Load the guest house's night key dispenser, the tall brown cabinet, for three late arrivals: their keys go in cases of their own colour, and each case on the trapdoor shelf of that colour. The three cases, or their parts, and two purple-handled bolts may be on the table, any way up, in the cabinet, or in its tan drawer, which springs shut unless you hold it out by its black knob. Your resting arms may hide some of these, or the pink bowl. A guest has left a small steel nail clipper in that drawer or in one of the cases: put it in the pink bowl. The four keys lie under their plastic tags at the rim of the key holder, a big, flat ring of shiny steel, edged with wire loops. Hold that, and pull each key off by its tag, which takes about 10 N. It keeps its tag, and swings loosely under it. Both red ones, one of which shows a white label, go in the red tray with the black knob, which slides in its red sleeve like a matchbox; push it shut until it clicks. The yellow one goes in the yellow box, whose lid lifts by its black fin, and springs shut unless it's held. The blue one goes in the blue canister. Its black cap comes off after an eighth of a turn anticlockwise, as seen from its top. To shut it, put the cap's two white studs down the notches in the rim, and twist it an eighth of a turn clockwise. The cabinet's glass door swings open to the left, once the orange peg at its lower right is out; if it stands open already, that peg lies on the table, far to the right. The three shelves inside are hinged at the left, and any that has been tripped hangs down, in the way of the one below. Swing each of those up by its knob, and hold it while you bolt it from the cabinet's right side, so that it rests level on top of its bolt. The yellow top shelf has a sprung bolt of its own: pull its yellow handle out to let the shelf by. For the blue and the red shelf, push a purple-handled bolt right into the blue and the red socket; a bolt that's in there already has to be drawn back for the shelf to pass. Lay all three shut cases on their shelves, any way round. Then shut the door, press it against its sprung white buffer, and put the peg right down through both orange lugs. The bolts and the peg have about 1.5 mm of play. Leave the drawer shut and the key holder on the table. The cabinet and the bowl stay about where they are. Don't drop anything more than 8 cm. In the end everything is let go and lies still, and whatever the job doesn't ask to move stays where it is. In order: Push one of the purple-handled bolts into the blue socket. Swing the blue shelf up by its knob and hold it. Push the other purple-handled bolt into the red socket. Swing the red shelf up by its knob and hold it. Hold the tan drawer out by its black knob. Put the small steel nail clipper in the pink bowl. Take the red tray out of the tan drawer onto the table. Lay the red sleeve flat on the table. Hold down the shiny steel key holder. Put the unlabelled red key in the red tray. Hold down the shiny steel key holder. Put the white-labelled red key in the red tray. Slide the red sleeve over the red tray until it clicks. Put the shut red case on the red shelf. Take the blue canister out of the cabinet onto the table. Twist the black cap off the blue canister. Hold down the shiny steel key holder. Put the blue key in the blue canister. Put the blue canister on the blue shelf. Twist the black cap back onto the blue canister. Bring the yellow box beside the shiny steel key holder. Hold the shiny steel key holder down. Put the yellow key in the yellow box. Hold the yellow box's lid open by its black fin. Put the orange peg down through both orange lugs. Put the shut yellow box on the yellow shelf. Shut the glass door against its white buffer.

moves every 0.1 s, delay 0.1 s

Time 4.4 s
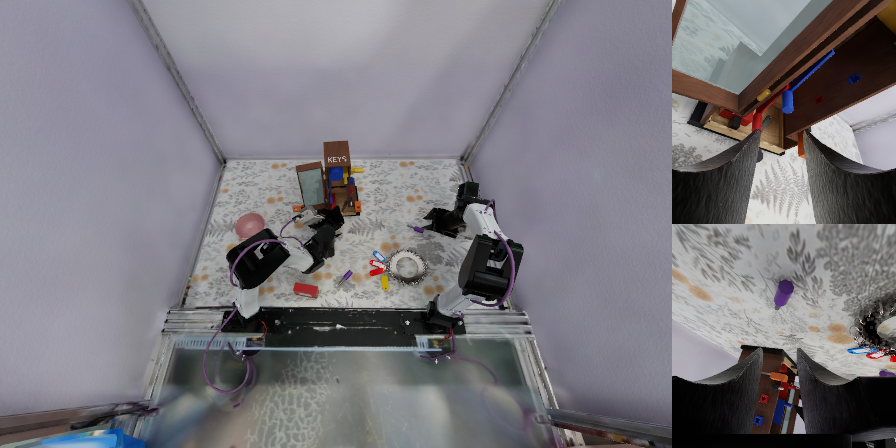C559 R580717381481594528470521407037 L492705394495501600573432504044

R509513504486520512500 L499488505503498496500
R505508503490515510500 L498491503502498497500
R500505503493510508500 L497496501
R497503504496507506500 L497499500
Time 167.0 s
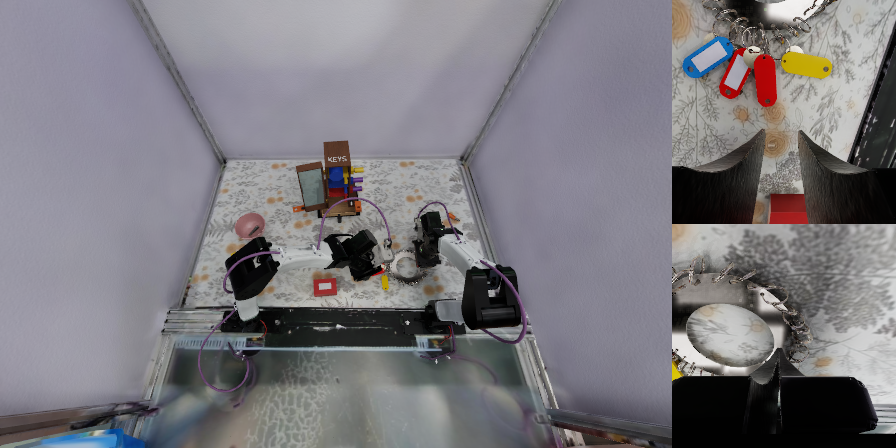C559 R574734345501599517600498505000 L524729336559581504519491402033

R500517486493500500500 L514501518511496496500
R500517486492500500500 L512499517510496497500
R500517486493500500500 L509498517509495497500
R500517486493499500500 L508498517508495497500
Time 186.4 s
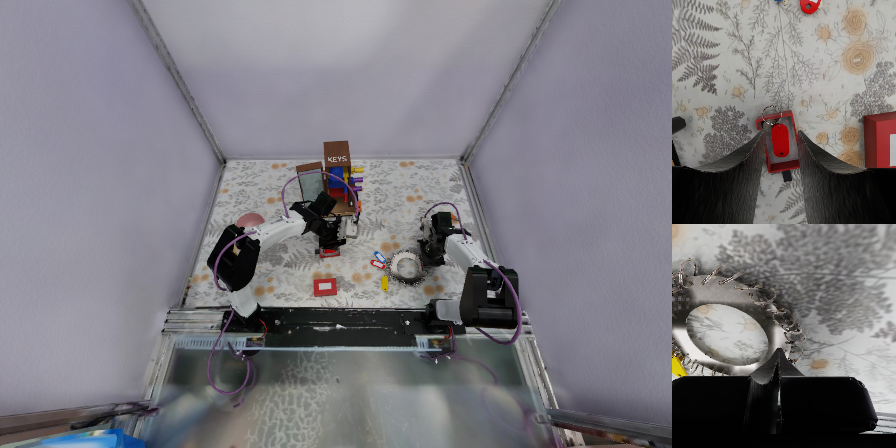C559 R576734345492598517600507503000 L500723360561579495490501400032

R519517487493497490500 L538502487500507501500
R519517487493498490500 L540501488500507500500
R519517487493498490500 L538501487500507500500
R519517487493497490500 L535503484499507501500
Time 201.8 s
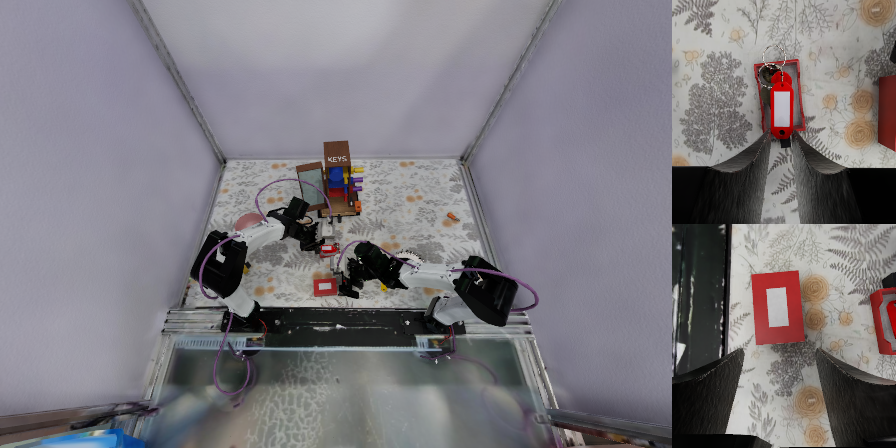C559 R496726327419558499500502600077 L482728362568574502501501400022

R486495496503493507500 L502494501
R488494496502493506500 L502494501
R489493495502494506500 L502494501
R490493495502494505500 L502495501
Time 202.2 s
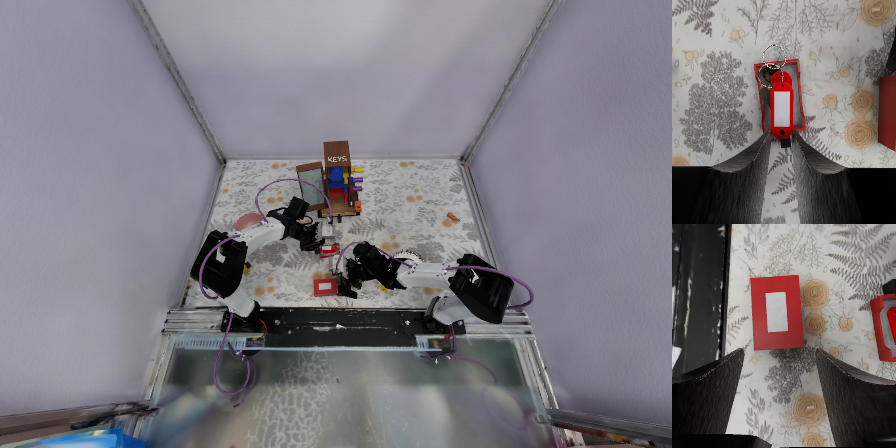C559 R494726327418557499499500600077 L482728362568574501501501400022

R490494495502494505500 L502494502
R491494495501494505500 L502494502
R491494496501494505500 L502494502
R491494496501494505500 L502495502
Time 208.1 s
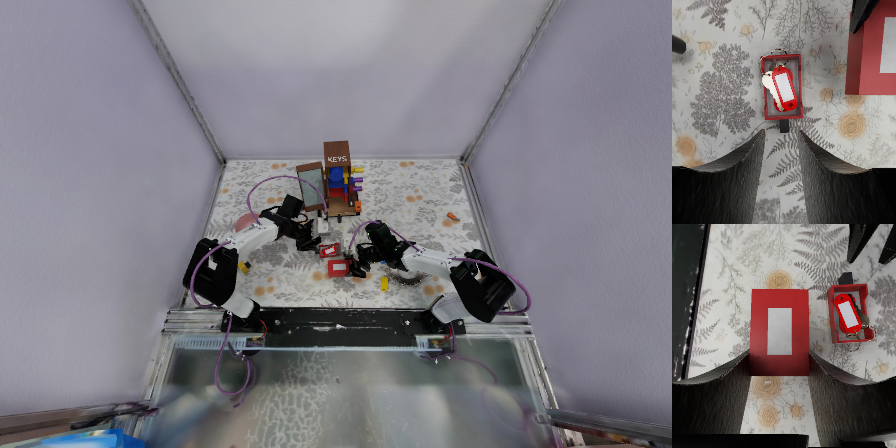C559 R503721342416554496495498600055 L478722362569572506507502400034

R524489516499494500490 L499501497502501481500
R527491520498494500490 L495503495501500480500
R527500528498496500490 L494503495501500479500
R524507527497494500490 L496500496502500478500
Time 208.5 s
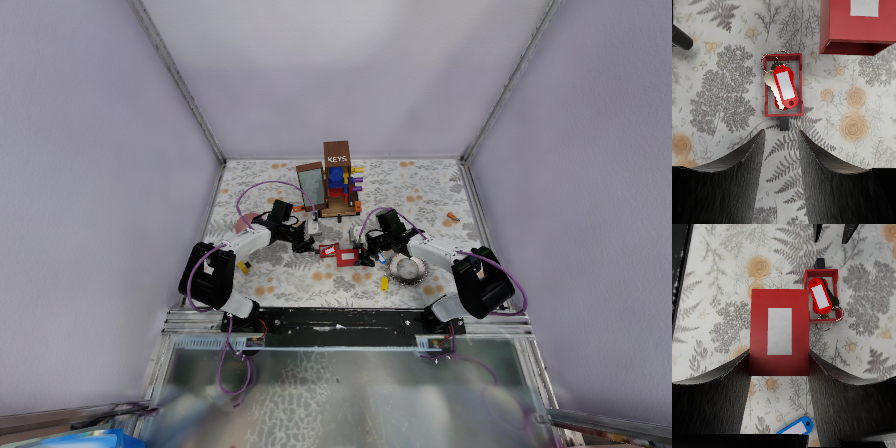C559 R510718350416554496493496600055 L476723362578561509510502400034

R519511525497494501490 L496499496502500478500
R516512526497494501490 L496500494501500478500
R511511524498495502490 L497499495501501479500
R508509522498495503490 L498499495501501481500
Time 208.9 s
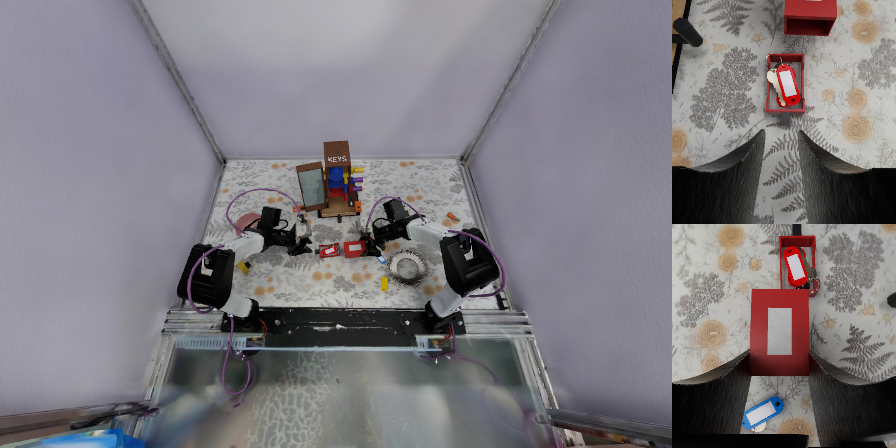C559 R516724361417556493491498600055 L473725362587547512513501401034

R506507517498496503490 L499501494500501483500
R502506507498497503490 L503508493499502486500
R498504500498497503490 L505514492497502488500
R495504495497498503490 L507516493497502490500
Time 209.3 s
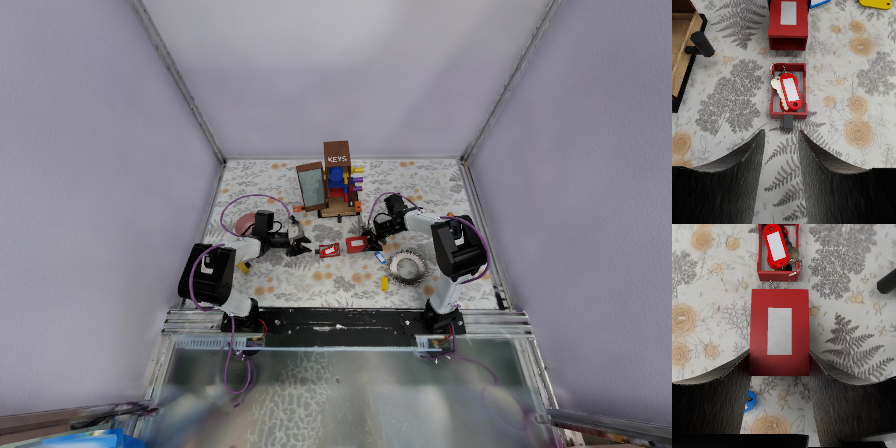C559 R518729367418556492488497599055 L473724362593535514514503401034

R494504495497498503490 L506514493498501492500
R496502495497499503490 L505509493499501494500
R495503494496499503490 L503505492499502495500
R494504493496499503490 L502504492498502496500
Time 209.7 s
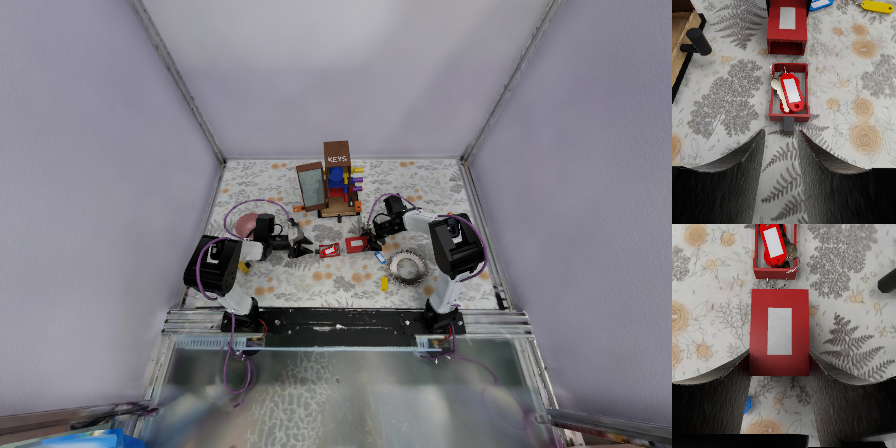C559 R518731368417556492488496599055 L474727363594530515515502401034

R493506492495499503490 L501506490497502497500
R493508491495499502490 L501508489496502498500
R495506490494500502490 L501508488495502498500
R497504489494500502490 L501509487495502498500
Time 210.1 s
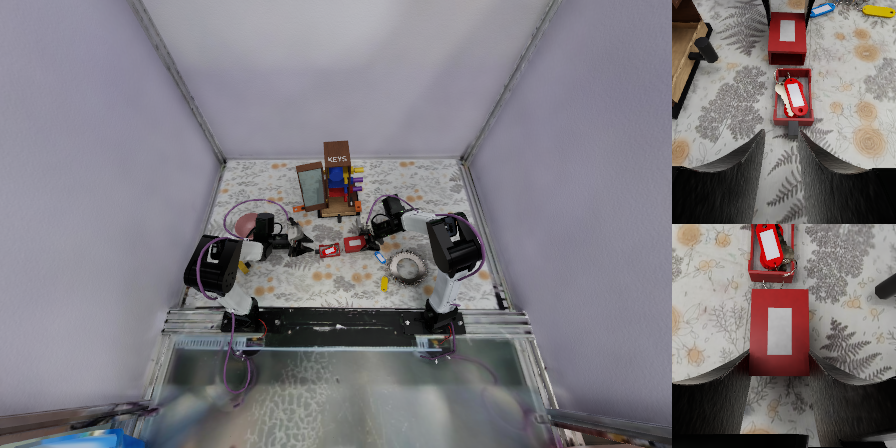C559 R516732369417555492486493599055 L475726364595528516515504401034

R500504489493500501490 L501509487495502498500
R500504489493500501490 L501509487495502498500
R501504489493500500490 L500510487495502498500
R501503489493500500490 L500510486495502498500
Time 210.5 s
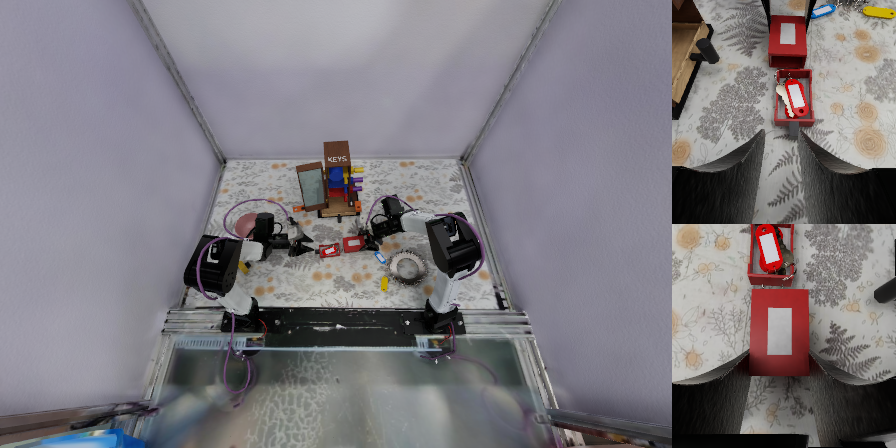C559 R515732369416554492486493599055 L475726364595528516515505401034

R501504489493501500490 L500510486495503499500
R501504489493501500490 L500511486494502499500
R501504489493501500490 L500511486494502499500
R501503489493500500490 L500510487494502499500
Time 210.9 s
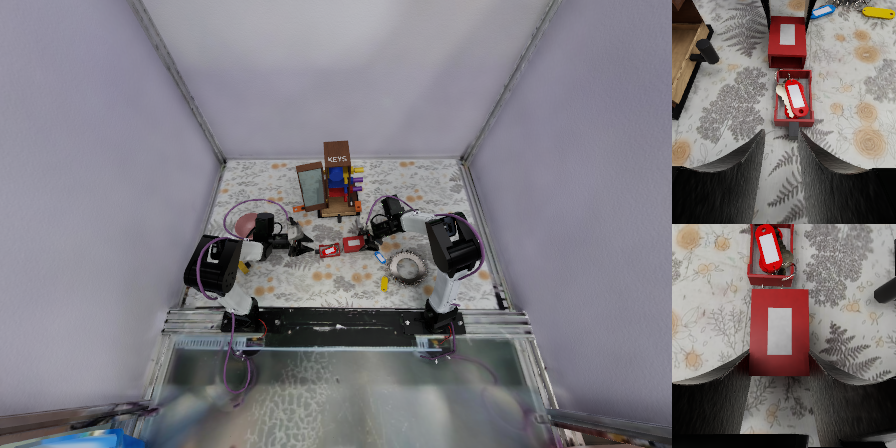C559 R515732369416554492487493599055 L475726364595527516515505401034

R501503489493500500490 L500510487495502499500
R501503489493500500490 L500510487495502499500
R501503489493500500490 L500510487495502499500
R501503489493500500490 L500510487495502499500
R501503489493500500490 L500510487495502499500
R501503489494500500490 L500510488495502499500
R501503490494500500490 L501507491496502499500
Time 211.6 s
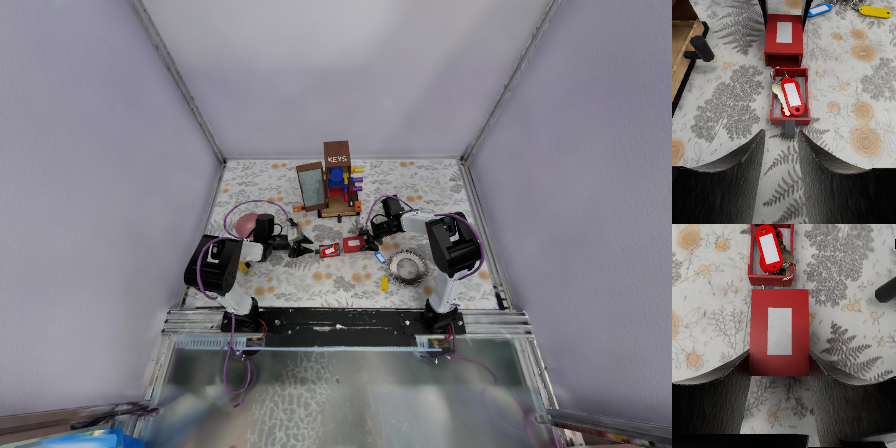C559 R515732369416553492487494599055 L475727362595528515515502401034

R501503492495500500490 L501502496
R502503493496500499490 L501500498
R502503494496500499490
R502503494497500499490
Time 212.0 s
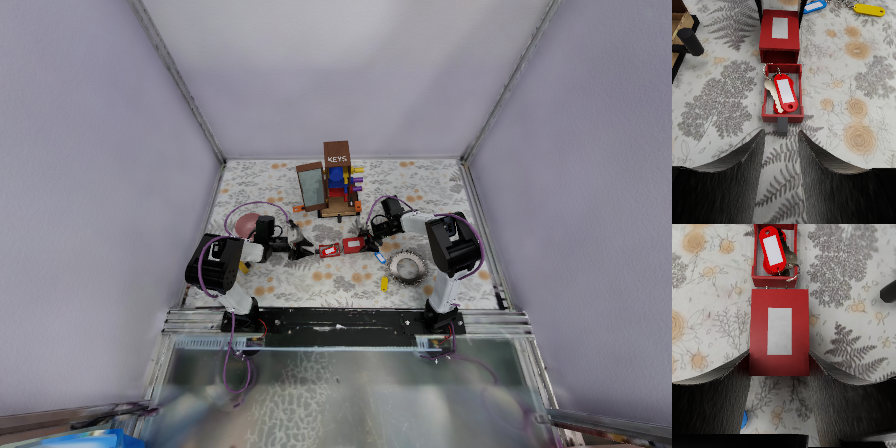C559 R515732368416553491487496599055 L475728361595527513514500401034

R501502494497500499490
R501502495497500499490
R502502495497500499490
R502502495497500499490
R502502495
R502502495
R501502495 L504506501
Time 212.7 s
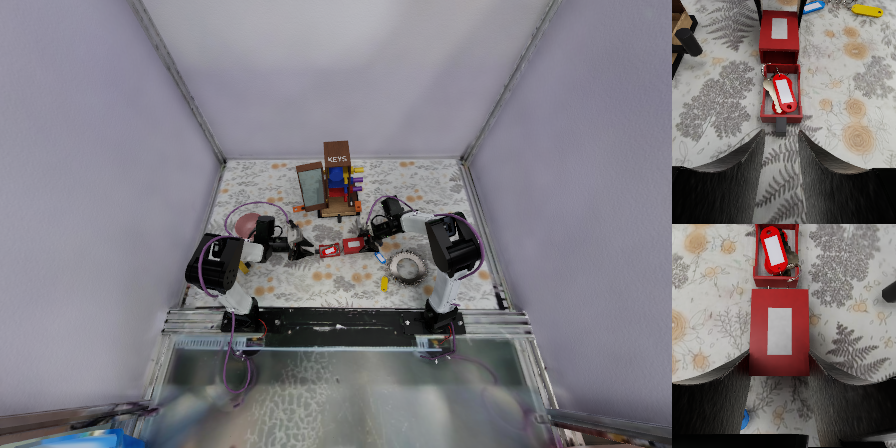C559 R515732368416553491487497599055 L475728361595527513513499401034

R501502496 L507512502
R501502497 L510517503
R501502497 L511517505
R501502498 L507509508503498500500
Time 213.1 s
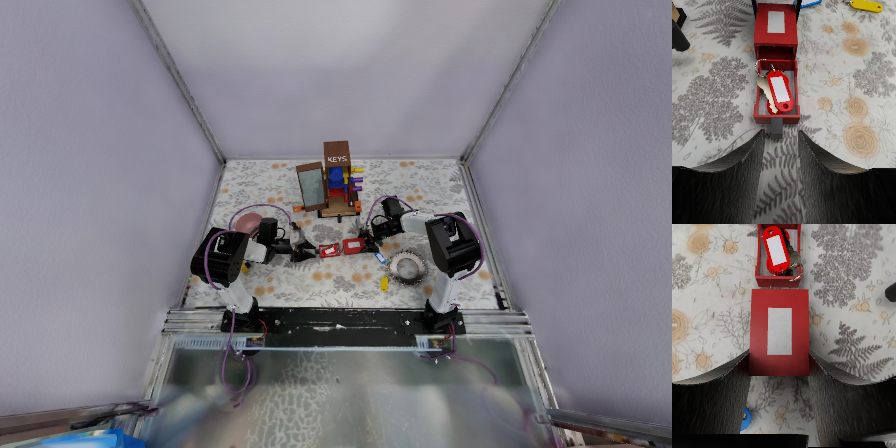C559 R515732367416553490487498599055 L477733360596527510511497401034

R501502498 L503502510504497501500
R501502498 L500500509503496501500
R501502498 L499500508502496502466
R501502498 L498501507502496502466
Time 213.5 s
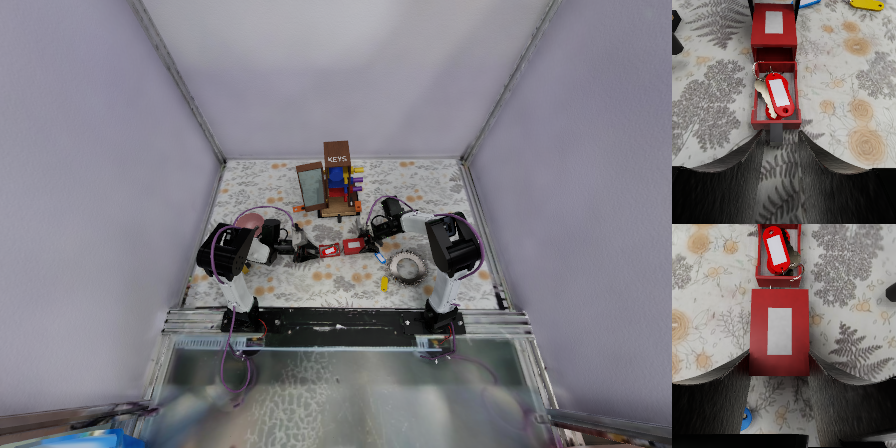C559 R515732367416553490487498599055 L479734360596525509510499401028

R501502498 L498502506501496502479
R501502498 L498502505501496502489
R501502499 L498502505500496502489
R501502499 L498502506500496502489
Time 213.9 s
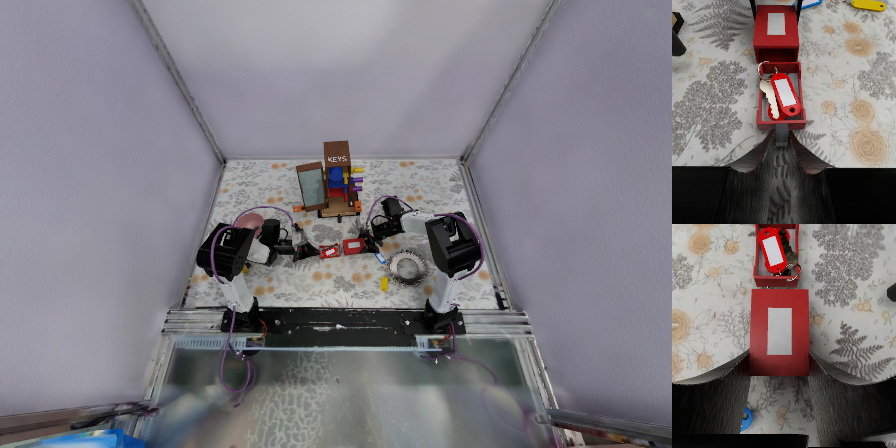C559 R515732367416553490487498599055 L479733360596525510510500401012

L498502506500496502490
L498502506500497502490
R501502499 L499498506501495502490
L499493506502494501490
L498496504502491500490
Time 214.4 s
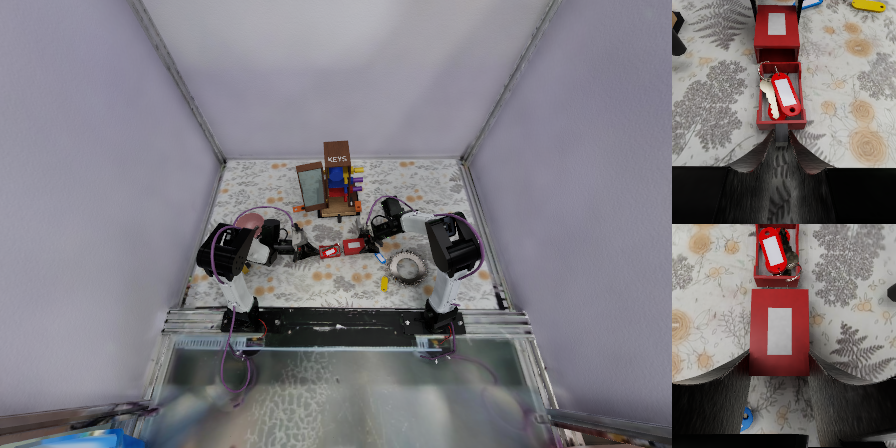C559 R515732367416553490487498599055 L479733360596525510511499401012

L498499503501488499490
L498499504502485498490
L499499506502484497490
L499499509501484497490
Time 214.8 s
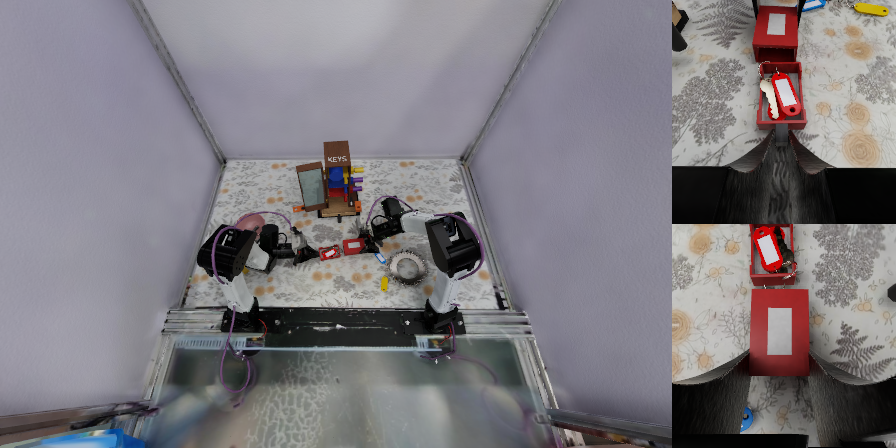C559 R515732367416553490487498599055 L479734358596523517517500402012

L499499509501484497490
L502499510500487498490
L504499510500489499490
L504499511500491500490
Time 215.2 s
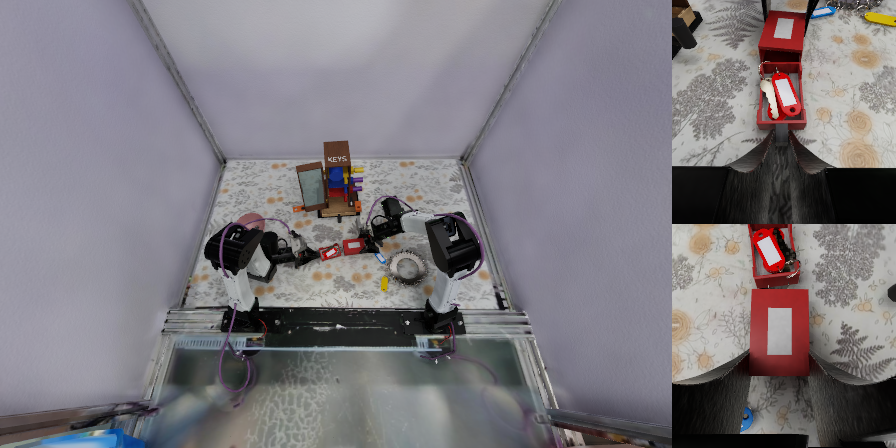C559 R515732367416553489487498599055 L479734358595520525526500403012

L501499511500492500490
L498500510500493500490
L497500510500494501490
L497500509501494501490
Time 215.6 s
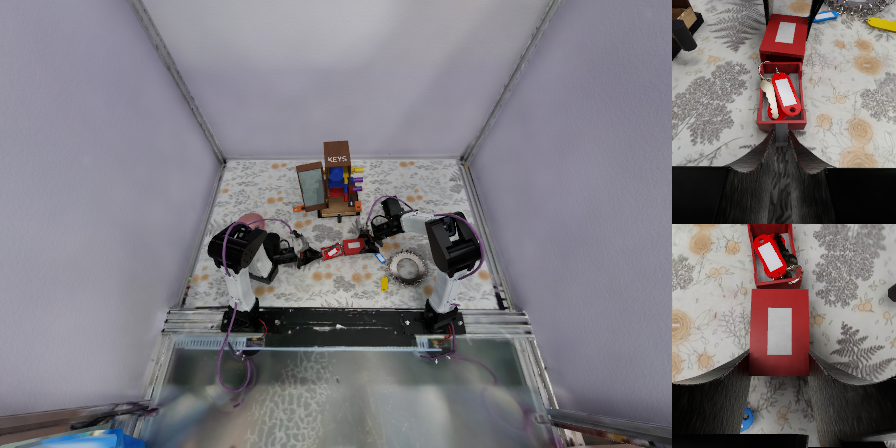C559 R515732367416553489487499599055 L481733358594519527527499404012

L497500509501494501490
L497500509501494501490
L497500509501494501490
L497500509500494501490
L497500509500494501490
L497500508500495501490
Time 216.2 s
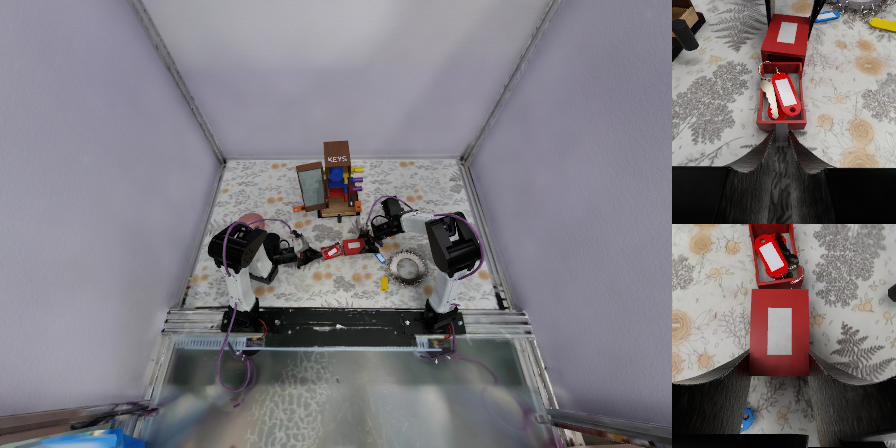C559 R515732367416553489487499599055 L481733359594519528528499404012

L497500508501496501490
L497500508501496501490
L498500507501496501490
L498500507501496501490
L498500507501496501490
L498500507501496501490
L498500507501496501490
L498500507501496501490
L497500507501496501490
L498500507501496501490
L498500506500496501490
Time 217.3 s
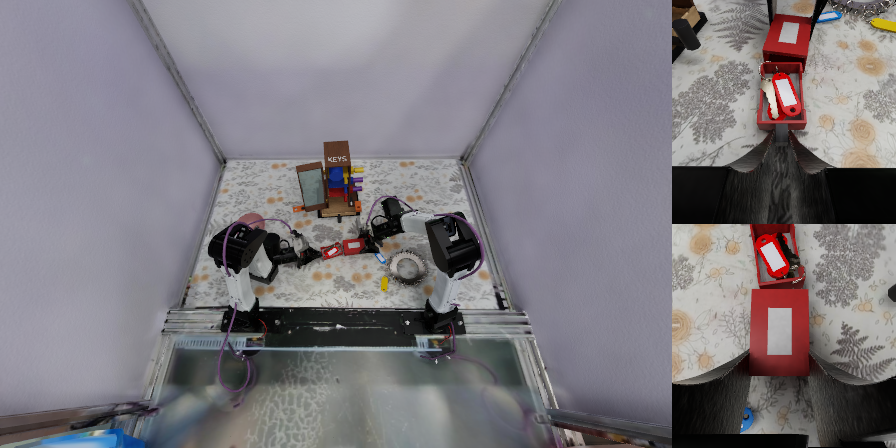C559 R515732367416553489487499599055 L481733359594520528529500404012

L498500505500497501490
L498500506500497501490
L498500505500497501490
L499500505
L500500502500497500490
L500500500500496500490
L502499500500496500490
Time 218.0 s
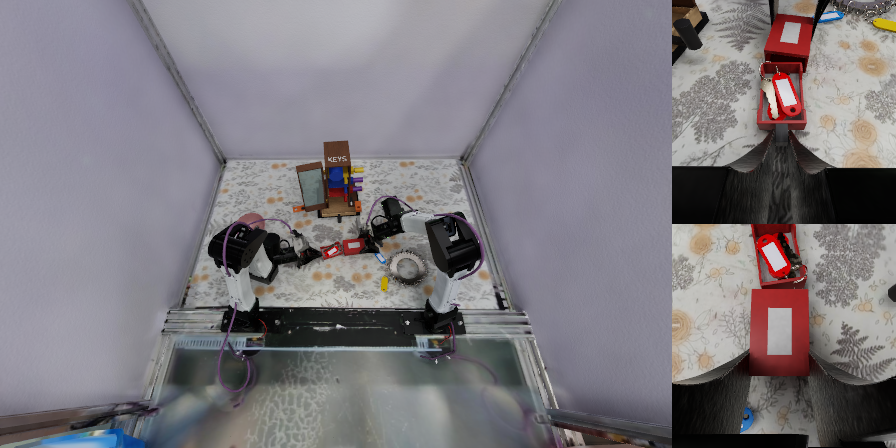C559 R515732367416553489487499599055 L481734359594520529530500405012

L503499500500497500490
L504498500500497499490
L504497500501497499490
L503497501501497499490
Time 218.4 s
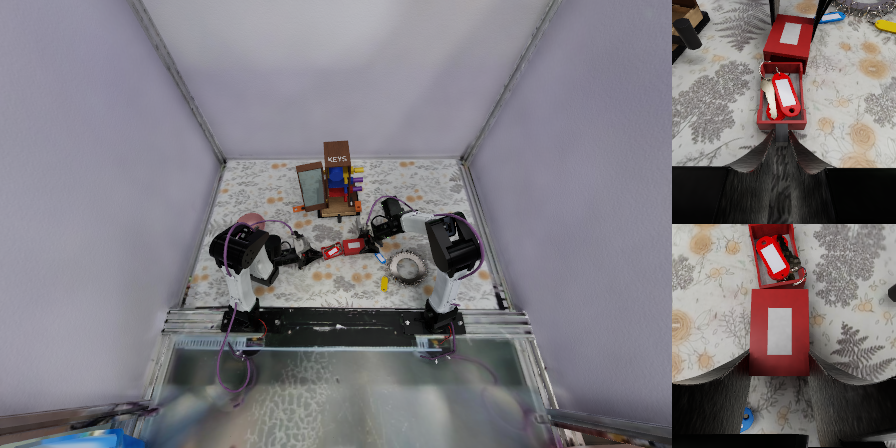C559 R515732367416553489487499599055 L482734358593520531532500405012

L502497502
L502496506501498502490
L503495508501498506490
L504496508499498509490
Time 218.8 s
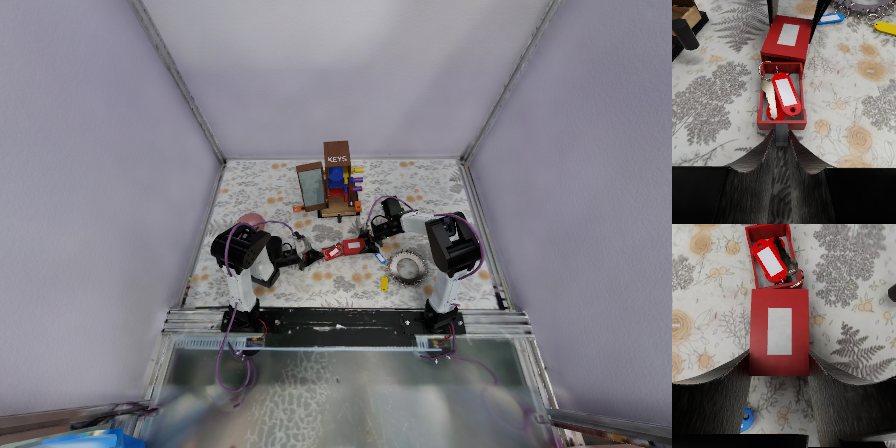C559 R515732367416553489487499599055 L482733358593520532533500406012

L504497508498499511490
L503501505499499508490
L501506500499499504490
L500505496
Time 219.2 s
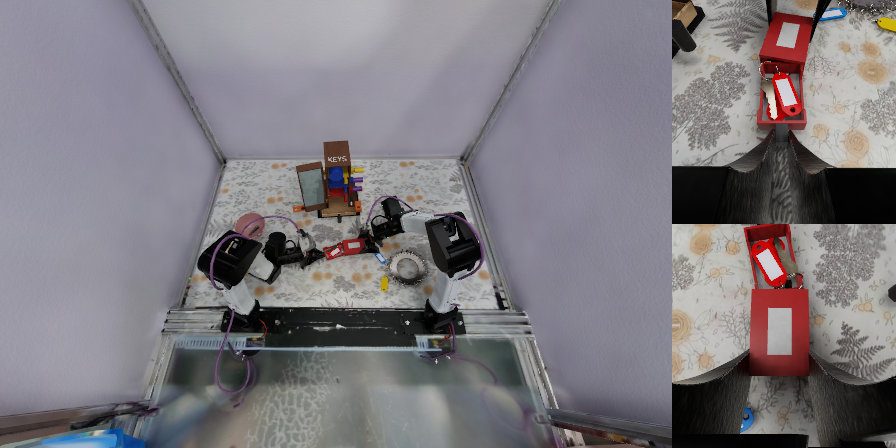C559 R515732367416553489487499599055 L484732358591527532533500406012

L501504494
L500503490
L501503488499499501490
L500503488
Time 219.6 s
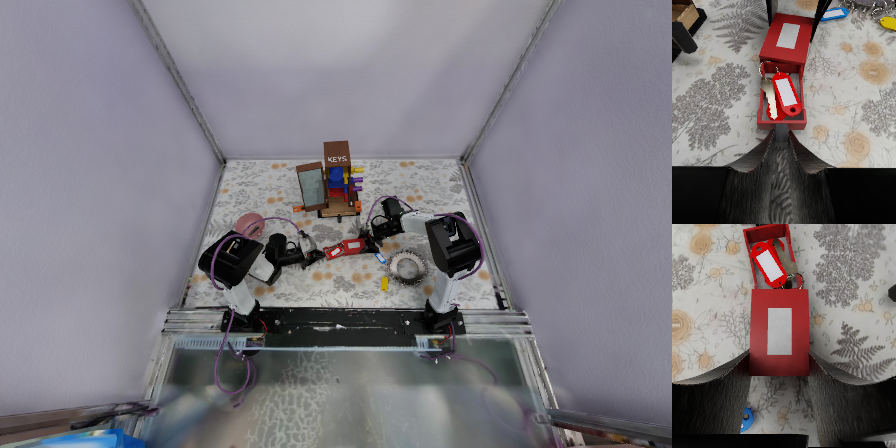C559 R515732367416553489487499599055 L484732358590527534534502406012

L500503490
L502503495498504500490
L503502500498507500490
L505502502498510500490
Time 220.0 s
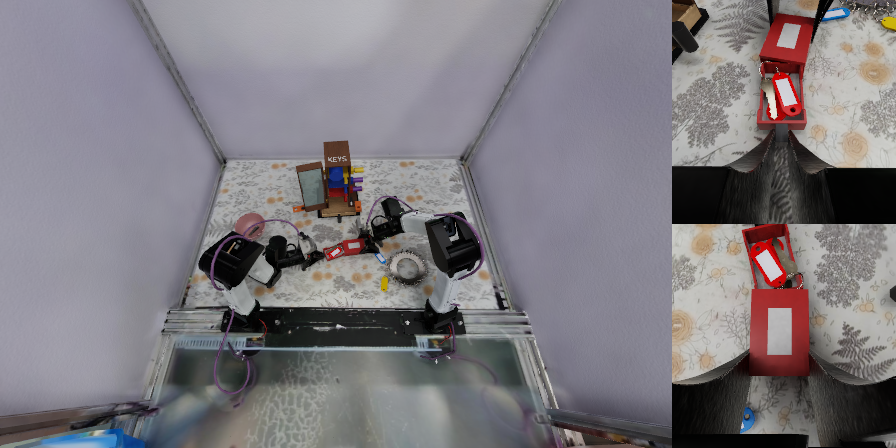C559 R515732366416552489486499599055 L484732357590527535536503407012

L507502503498512500490
L507502504499513500490
L507501504500513500490
L506501505500512499490
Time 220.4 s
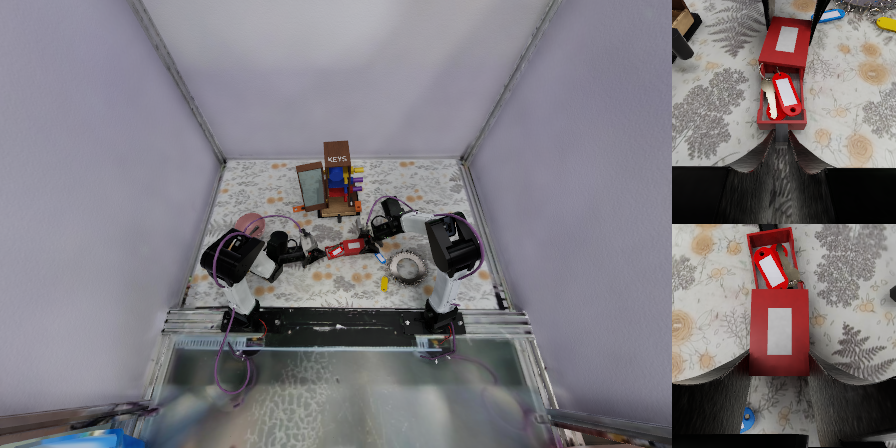C559 R515732366416552489486499599055 L485732359592526529529501404012

L507501505500512499490
L507500506500511499490
L508500506500510500490
L507499505500508500490
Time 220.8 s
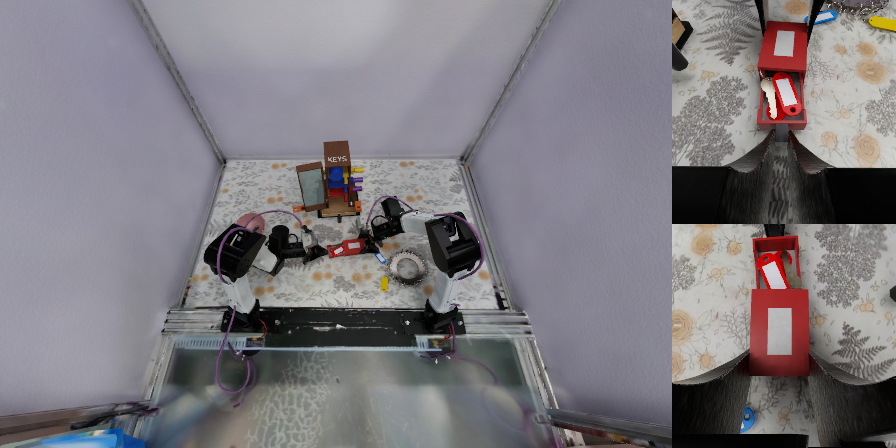C559 R515732366416552489486499599055 L487733361595525521521501402012

L506499505500506500490
L506499506500506500490
L507498507501505500490
L505498506501504500490
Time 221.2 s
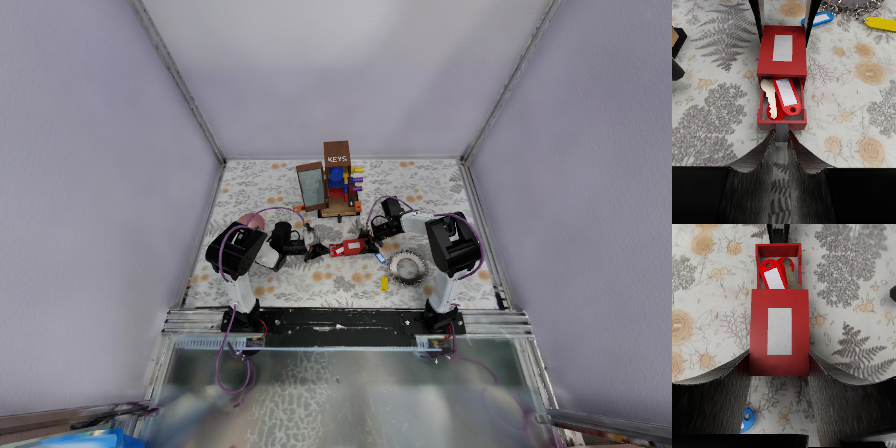C559 R515732366416552489486499599055 L489733362595525516516500401012

L503498504501503500490
L502498504
L502498504
L502498504
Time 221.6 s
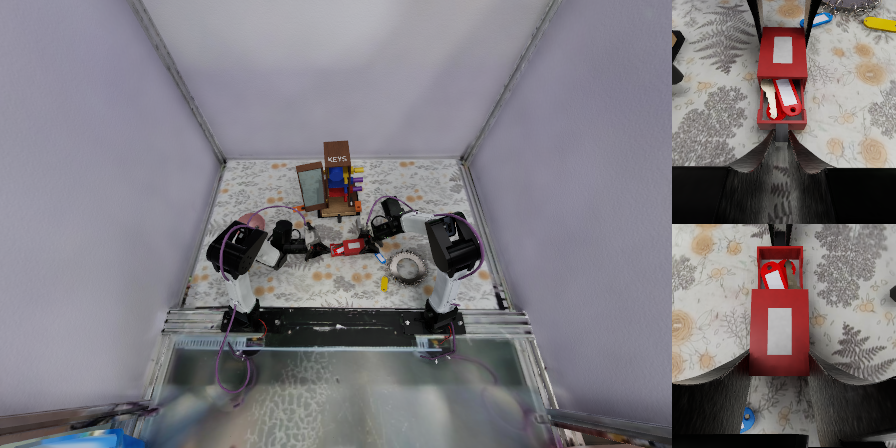C559 R515732366416552489486499599055 L489733362596525515515501401012

L502498504
L502498504
L502498503
L501499502
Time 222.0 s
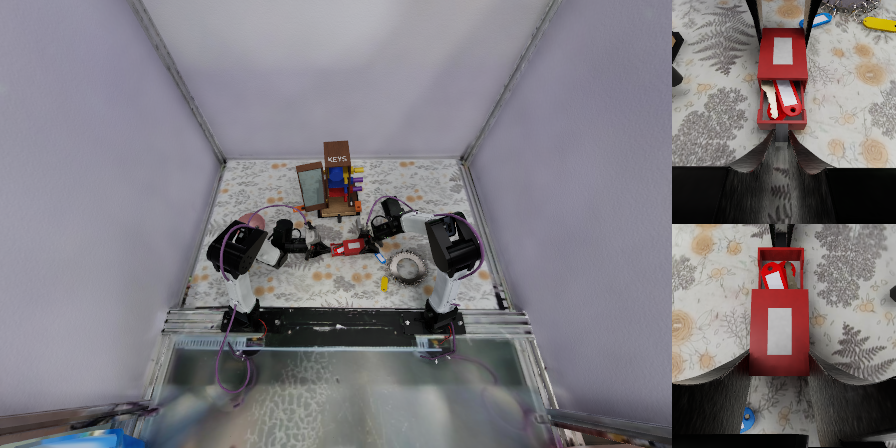C559 R515732366416552489486499599055 L490733363596525513514500401012

L500499502
L500498502
L500498502
L500499502
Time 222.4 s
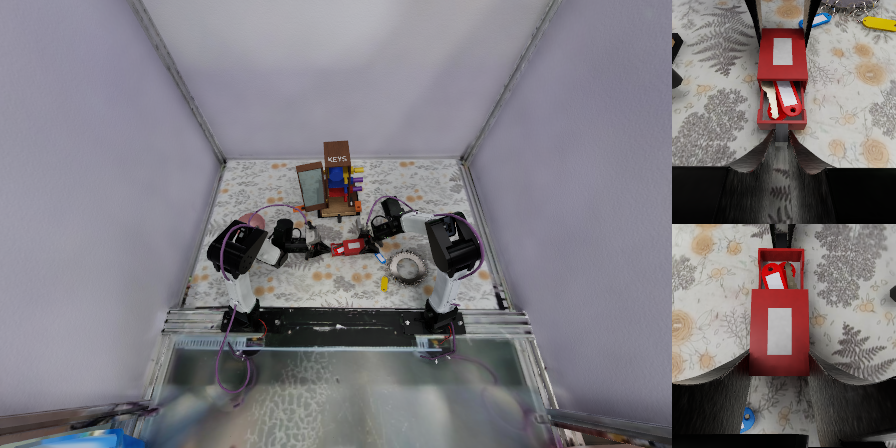C559 R515732366416552489486499599055 L490733363596525513513500401012

L500498502
L500498502
L500498502
L500498502
L500499502
L500498502
L500499501
L500498502
L500498502
L500499501
L500499502
L500499502
L509498502
L518497502
L526496503
L528496505
L520496504
L517495503
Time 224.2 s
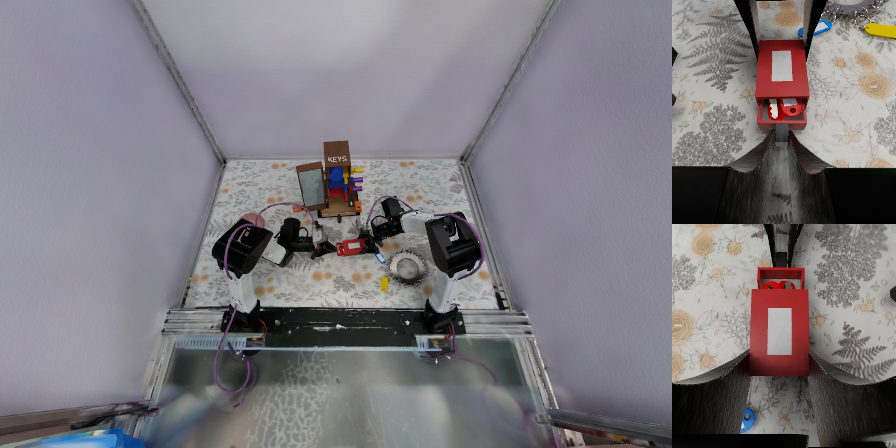C559 R515732366416552489486499599055 L496733364596526512512501401012

L515493503502498498490
L513493503502498498490
L513491503503499497490
L514488503503500496490
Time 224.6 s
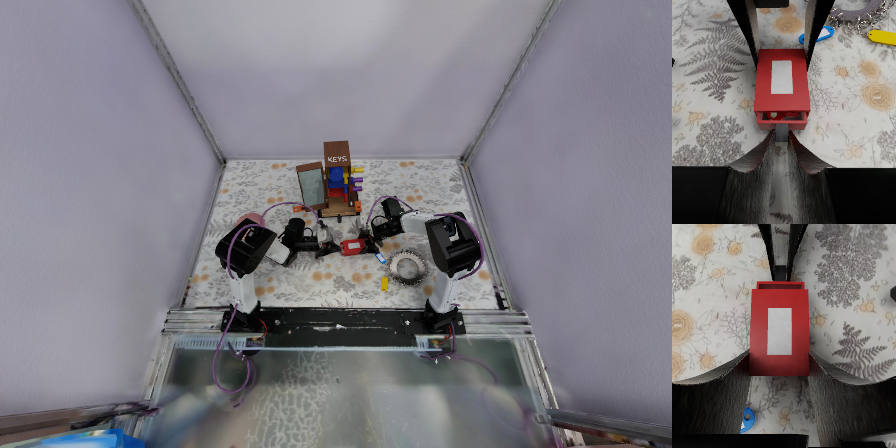C559 R515732366416552489486499599055 L499733364596527513513501401012

L516486503504501495490
L518484503505502495490
L516483503506501495490
L514483503506501495490
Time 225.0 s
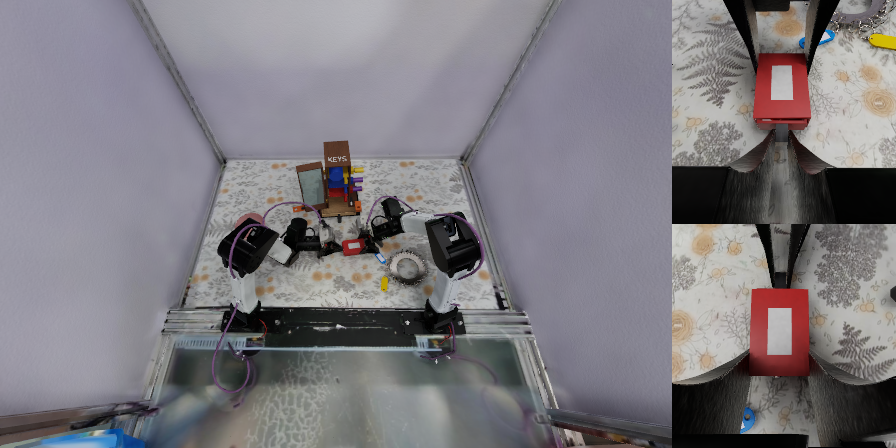C559 R515732366415552489486499599055 L501733364596526512512501401012

L510484502506501495490
L510484502506501495490
L510484502506501495490
L510484502506501495490
L510484502506501495490
L510484502506501495490
R499493503502500500490 L504491501503500497490
R497485505502499502490 L499497501501500499490
